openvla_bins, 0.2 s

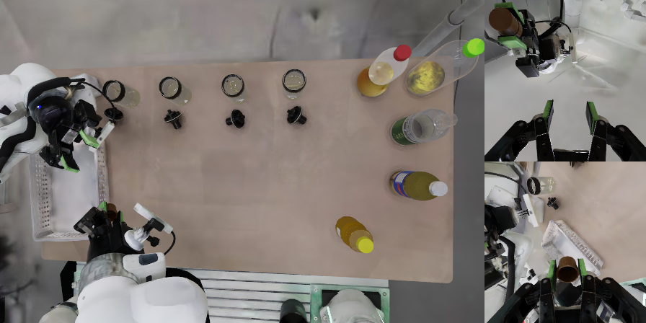R -278 108 637, -36 -45 81, 57 58 58, 32. L -295 -12 557, 63 58 -52, 64 -77 -8, 50. Camera 852, -14 -1 -99

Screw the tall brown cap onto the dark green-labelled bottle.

134 108 98 148 111 118 0 128 128 128 128 128 128 153
